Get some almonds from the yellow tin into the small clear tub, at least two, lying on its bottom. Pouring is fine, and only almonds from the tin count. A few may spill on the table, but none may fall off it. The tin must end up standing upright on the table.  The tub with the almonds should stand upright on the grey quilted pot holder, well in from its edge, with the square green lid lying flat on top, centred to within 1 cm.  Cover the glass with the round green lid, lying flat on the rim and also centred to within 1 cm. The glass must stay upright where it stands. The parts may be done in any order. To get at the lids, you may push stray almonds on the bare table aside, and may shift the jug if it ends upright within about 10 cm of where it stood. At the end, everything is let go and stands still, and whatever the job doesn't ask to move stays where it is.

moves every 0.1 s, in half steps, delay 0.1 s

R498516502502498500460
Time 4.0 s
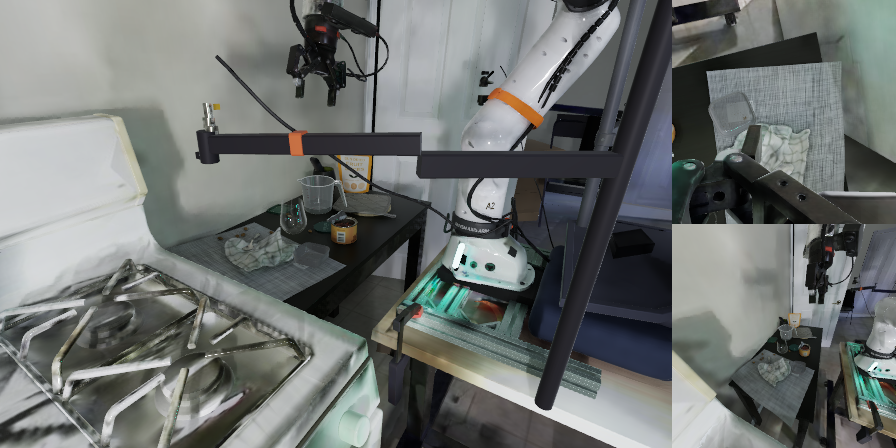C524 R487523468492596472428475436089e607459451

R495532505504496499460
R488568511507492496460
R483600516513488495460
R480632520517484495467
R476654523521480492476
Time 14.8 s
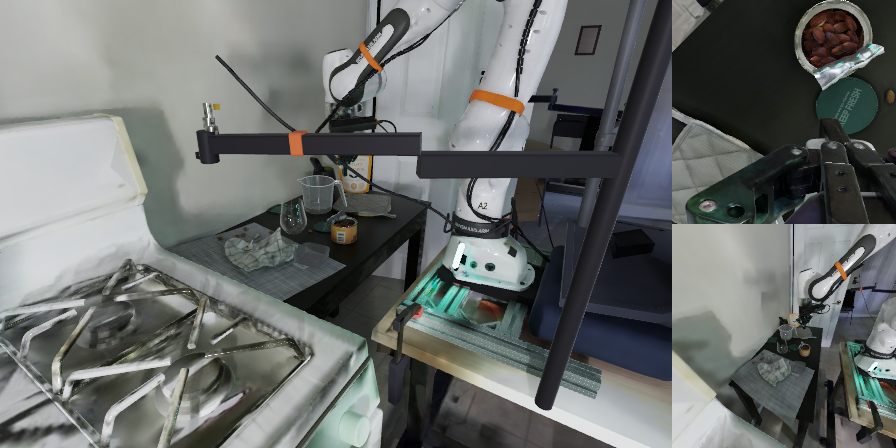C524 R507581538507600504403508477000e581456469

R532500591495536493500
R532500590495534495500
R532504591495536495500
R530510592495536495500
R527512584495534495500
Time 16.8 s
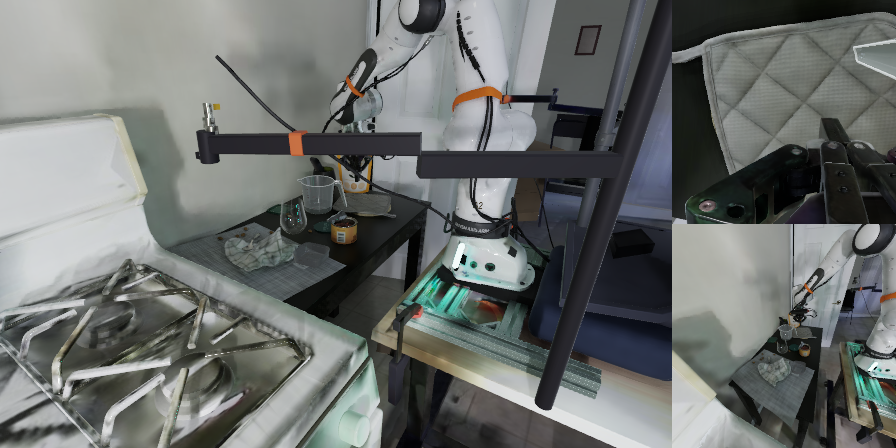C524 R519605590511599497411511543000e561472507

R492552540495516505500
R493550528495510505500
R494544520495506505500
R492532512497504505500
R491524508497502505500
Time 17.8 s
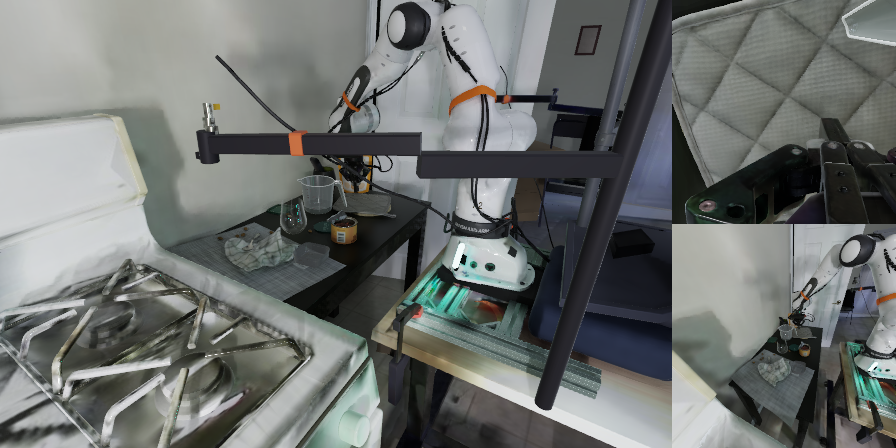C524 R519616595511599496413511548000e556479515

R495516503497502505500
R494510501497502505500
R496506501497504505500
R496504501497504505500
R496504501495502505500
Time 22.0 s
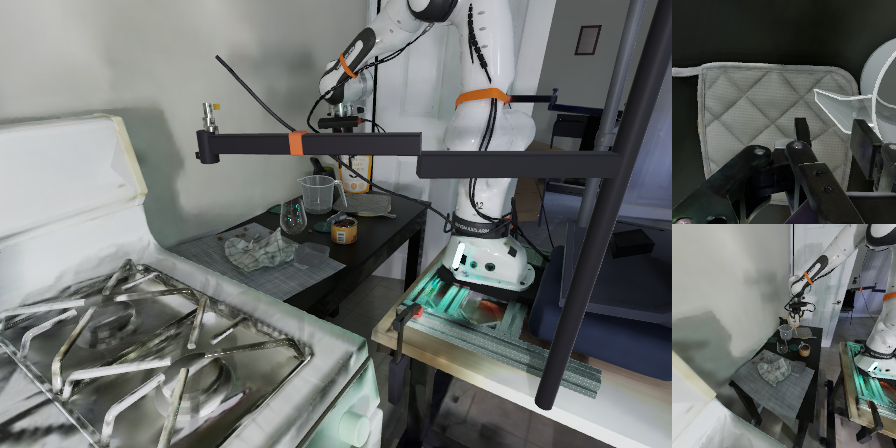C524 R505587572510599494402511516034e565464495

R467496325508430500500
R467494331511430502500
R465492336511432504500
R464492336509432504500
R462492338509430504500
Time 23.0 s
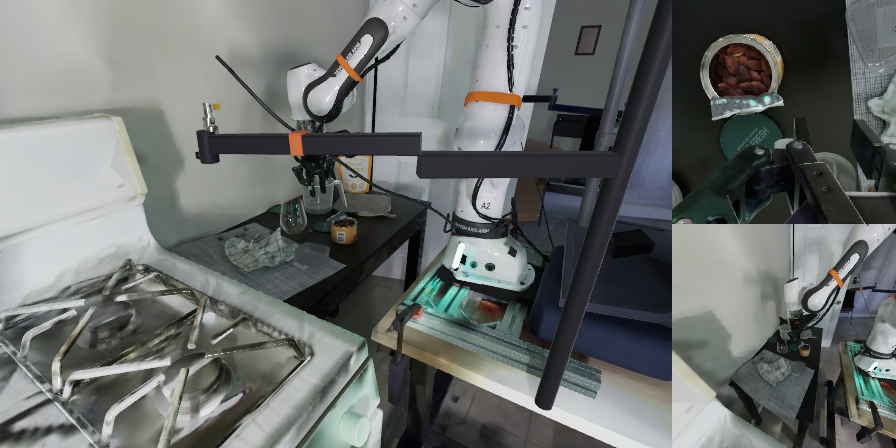C524 R484592508510599504425510435034e568458473

R458586370505440505500
R458590380503446505500
R456588389503450504500
R463570416501462504500
R467552437501472506500
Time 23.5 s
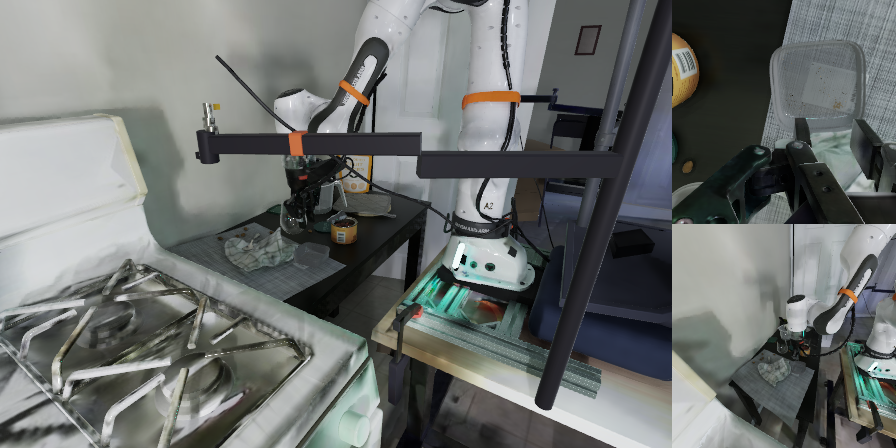C524 R478606485508599508453511413034e560460474

R473528467501486506500
R480514483503494505500
R484504493504498507500
R487500494504500507500
R491500494504500507500
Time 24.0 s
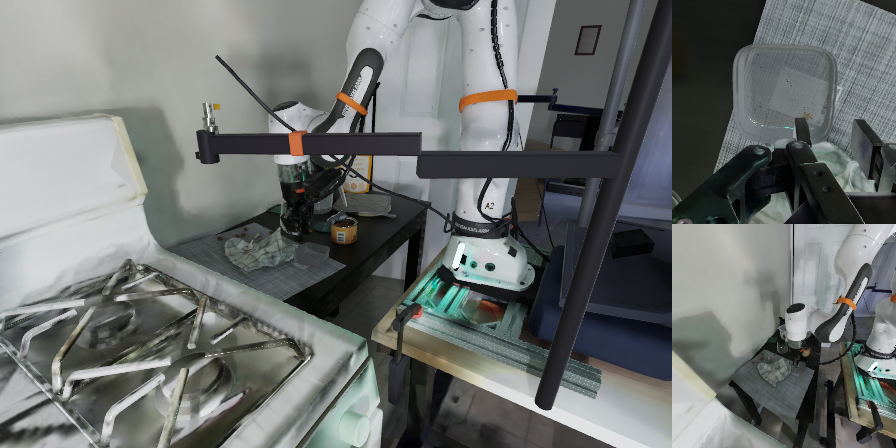C524 R476610481508599507458510410034e555463475

R491500496503500505500
R493500495503500505500
R493500495503500505500
R493502495503500505500
R493502495503500505500
R493502495503500505500
R493502495503500505500
R493502495503500505500
R495502495503502505500
R497502496
hold
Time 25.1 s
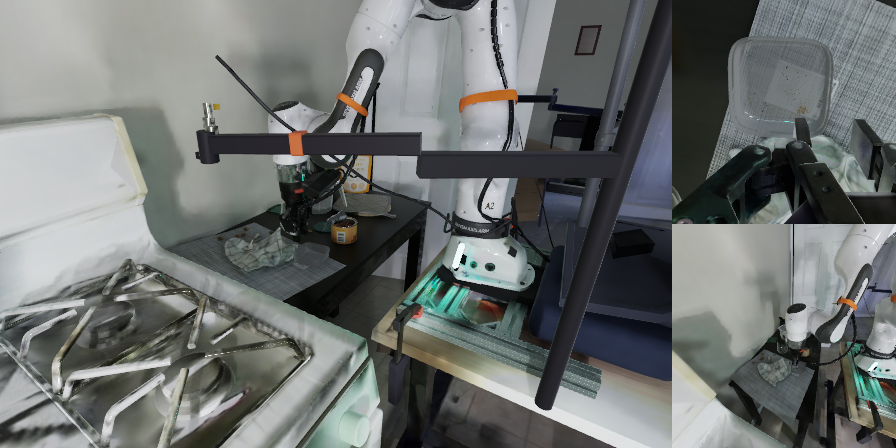C524 R474610480506599509458510410034e554463475

hold
R504500501
R504500501
R504500501
R504500501
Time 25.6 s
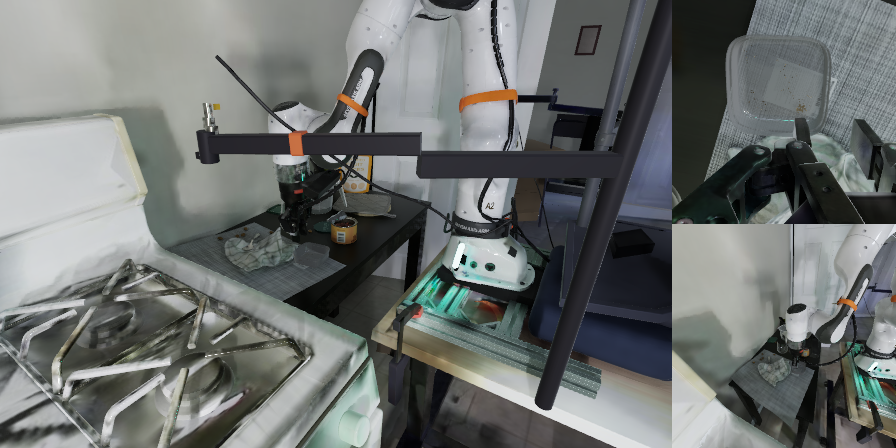C524 R474610480505599509458510410034e554463475

R504500501
R504500499
R504500499
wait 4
R510520498
R517542493500498500500
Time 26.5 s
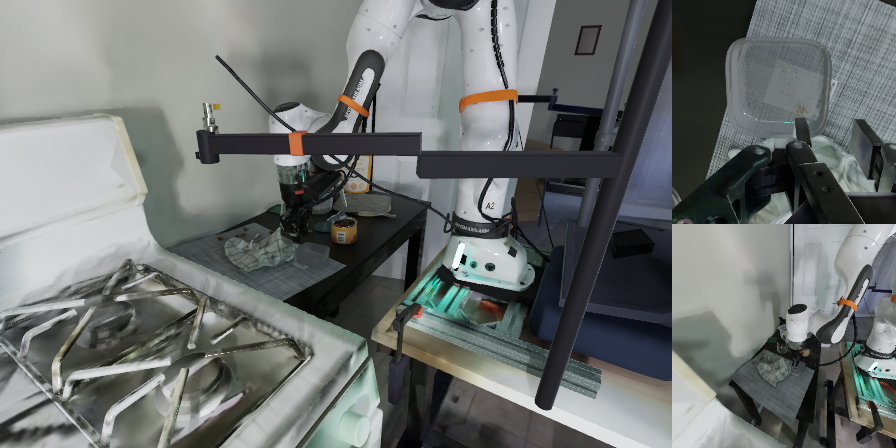C524 R474611480505599509458510410034e554463475

R517542493
R513550491
R507552495
R503550495
R501542496
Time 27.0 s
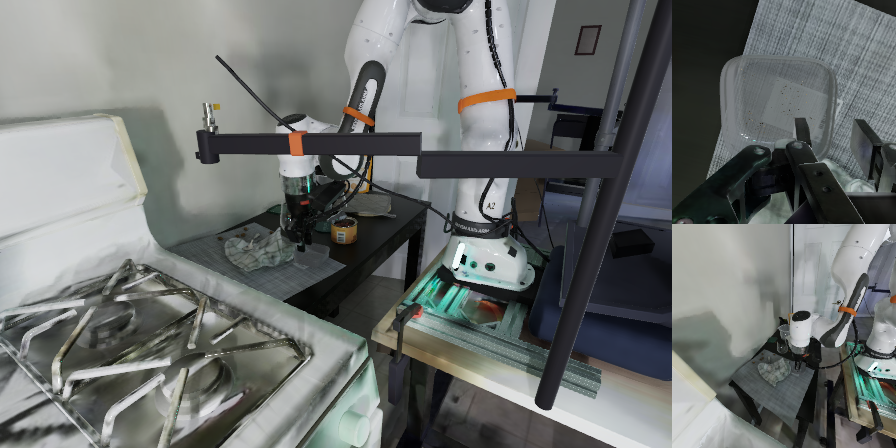C524 R478619479504599510459510410034e550465477

R497536496
R494530499
R492526500
R490524500
R488524500
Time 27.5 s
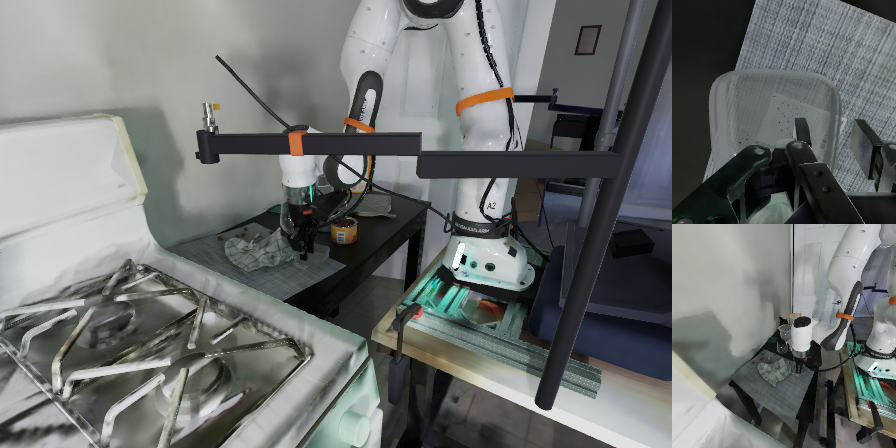C524 R479624479505599509459510410034e546468479

R488524500
R488524500
R488520500
R488514500
R486508501
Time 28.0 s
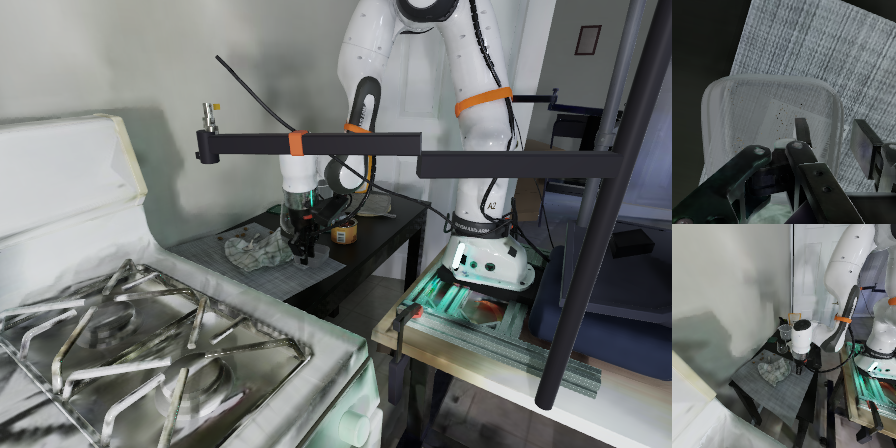C524 R479627479505599509459510410034e544469479

R486506501
R488504502
R488504502
R490506502
R490506502
R490506502
R490504500
R490504500
R490504500
R492504502
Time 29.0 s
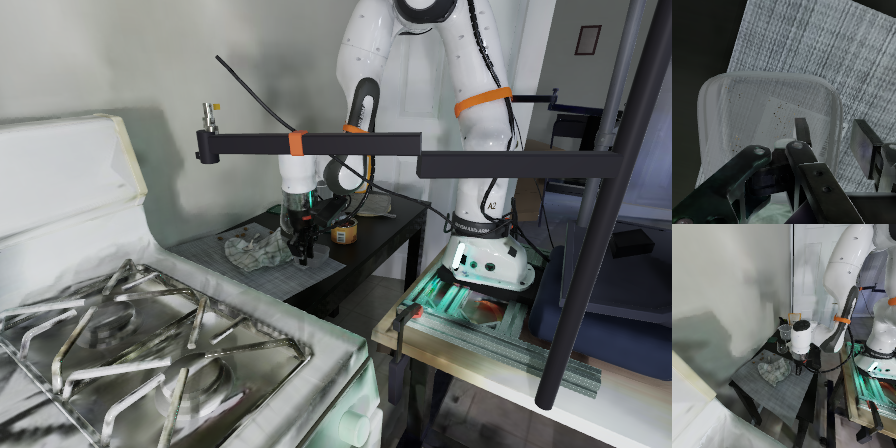C524 R478627479505600509458510410034e543470480

R492504502
R494504501
R494504501
R494504501
R494502501
R494502501
R494502501
R496502501
R496502501
R496502501
R496502501
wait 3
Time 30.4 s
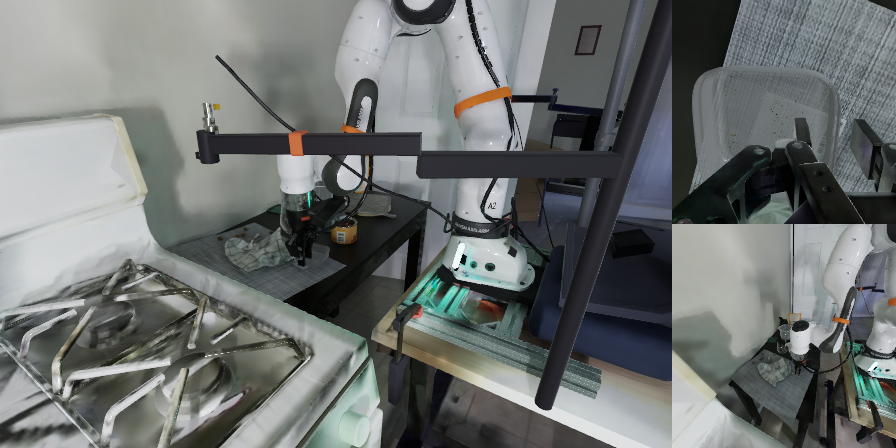C524 R477628479504600508458510410034e542470480

hold
hold
hold
R502498502502500500466
R502498502502500500466
R502498502502500500469
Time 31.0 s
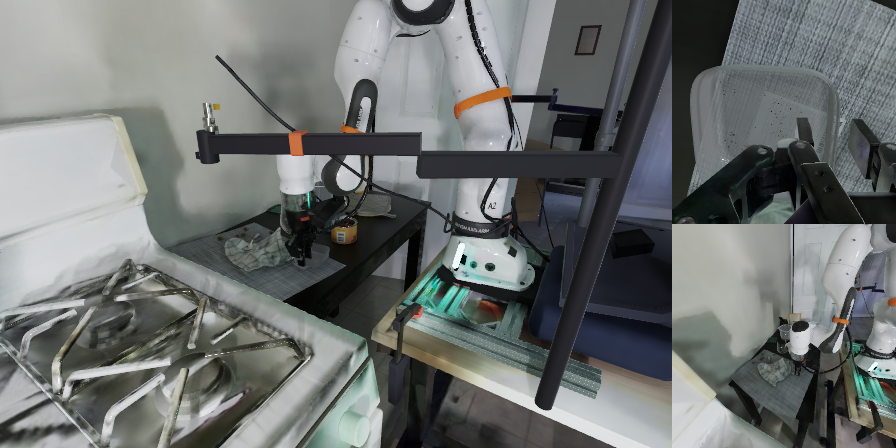C524 R477628479504600509458510410022e542470480

R502498502502500500478
R502498502500500500487
R502498502
R502498502
R502498502
R502498502
R502498502
R502498502
R502498502
R503474504
R503450504
R510406510500502498497
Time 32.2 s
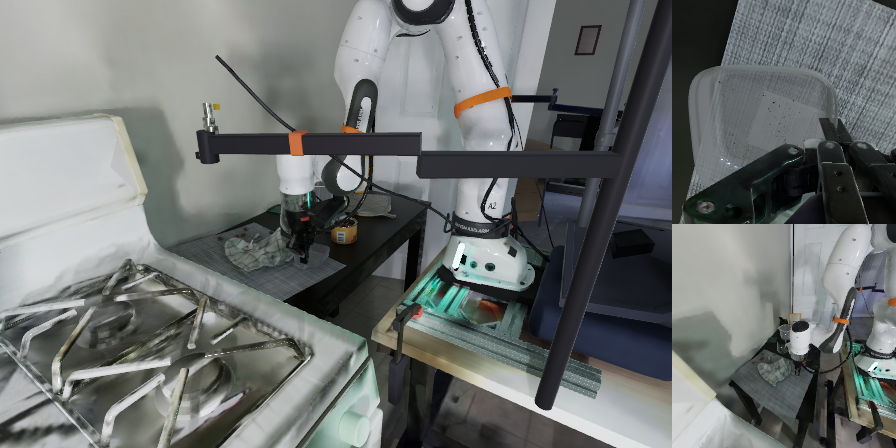C524 R477627479504600509457510410003e545469479

R518370519502504500497
R532350540502510500497
R548344558502514502497
R559380574502522500497
R561420584502528500497
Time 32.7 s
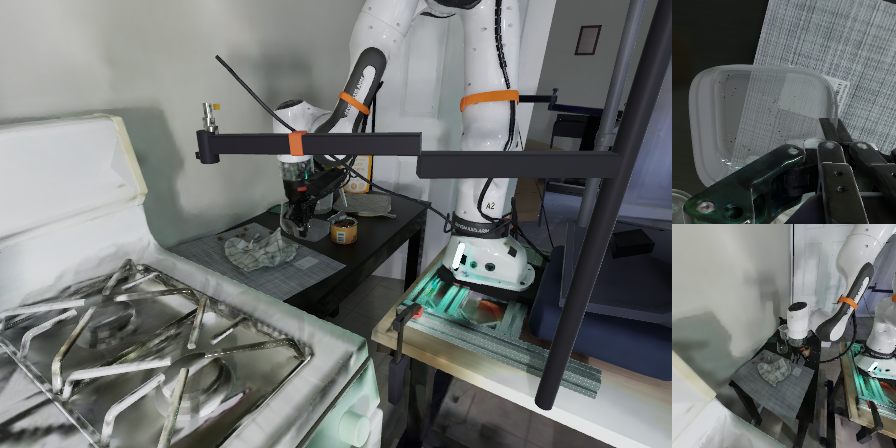C524 R478604486506600508449510415003e558461474

R556456577502528500497
R550482578500530500497
R546494581498532500497
R543496583498534500497
R541496586500536500497
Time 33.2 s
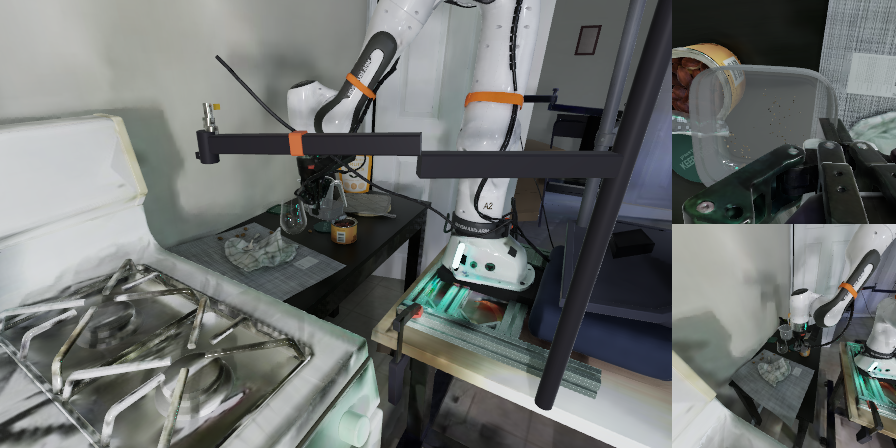C524 R486599502507599507433511426003e568458472

R539494586500538500497
R537494584500538500497
R535494585500538500497
R532494588500538500497
R530494588498538500497
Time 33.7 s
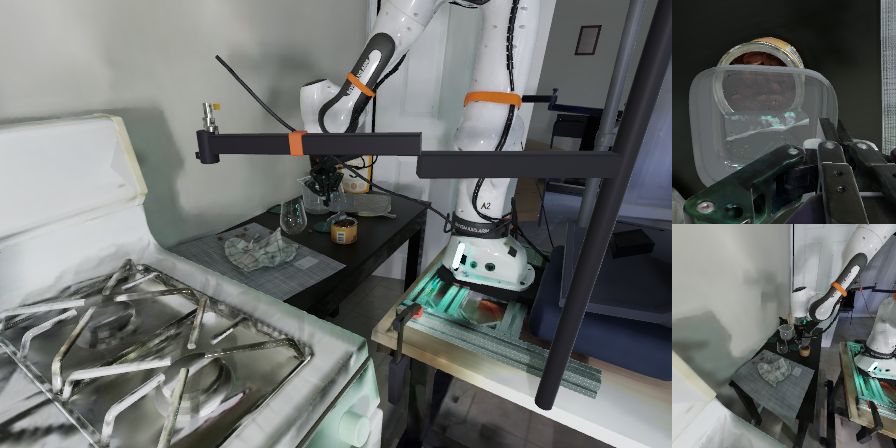C524 R494599519509599506418511444003e569458475

R528496588498538500497
R526500589498538500497
R524504589498538498497
R524506589498538498497
R522506589498538498497
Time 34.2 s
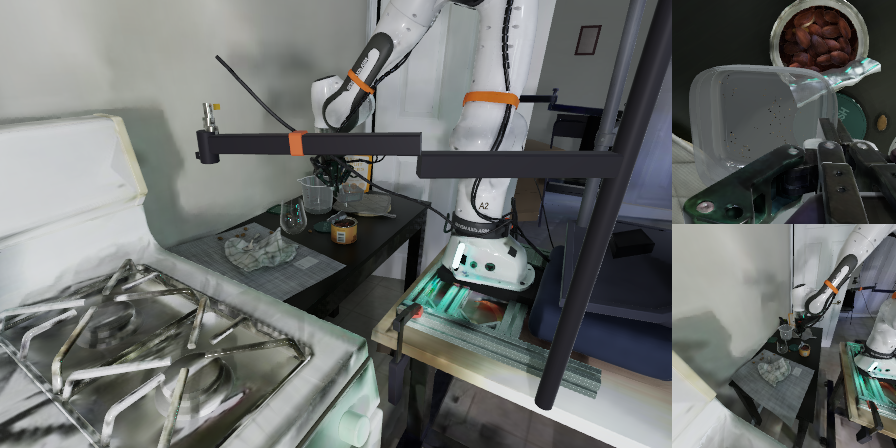C524 R500598536509599505407510465003e569459480

R522508589496538499497
R522508591496538499497
R523508593496540501497
R522508591498540500497
R522508591498538498497
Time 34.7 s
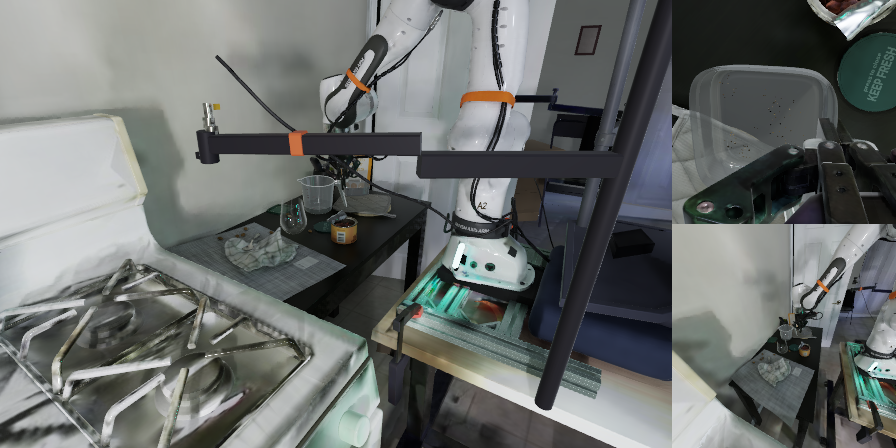C524 R506598553510599502401510488003e567461486

R522508591496538499497
R520508592496538499497
R521508594496538501497
R521508596496540501497
R521510594496538501497
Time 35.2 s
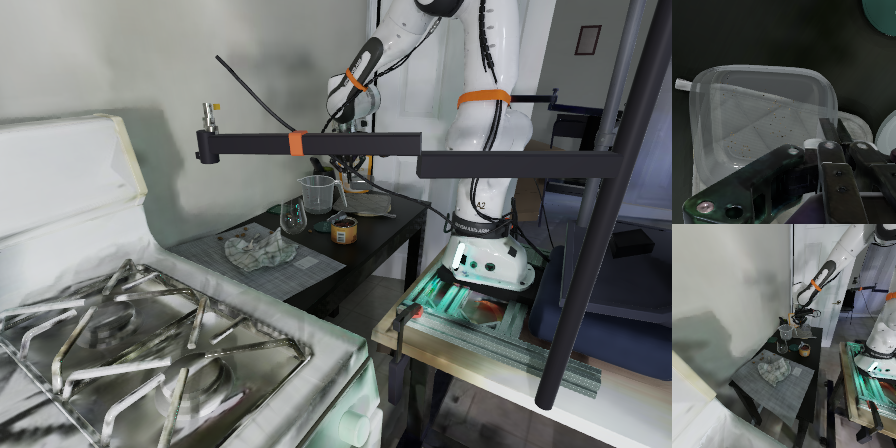C524 R512598570510599500401510511003e565464494

R521510596496538501497
R521512596496540499497
R521514594496538499497
R515534589496536501497
R510552584498532500497
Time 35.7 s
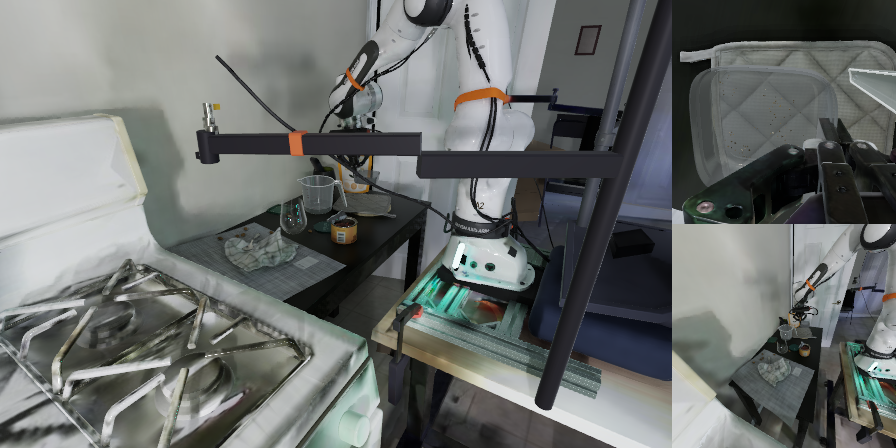C524 R518598587510600497406510534003e562469502

R507564576496530501497
R500580563496524501497
R496584552498520500497
R494582542498516500497
R491574534500512502497
